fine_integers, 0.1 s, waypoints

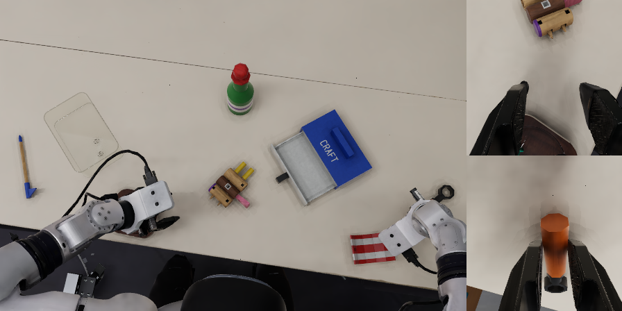R 264 -342 16, 18 -20 -96, 72 69 0, 19. L 208 143 66, 32 -57 -75, -87 -49 1, 43. Camera 88 7 970, 25 3 -97, 14 -99 0
26403,-34180,1604,11381,26525,-1611,1894,20770,14321,6613,22881,-13319,8518,4273

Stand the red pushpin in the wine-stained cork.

26371,-34206,1628,11371,26580,-1517,0,20227,18045,6900,21772,-14640,8243,3909
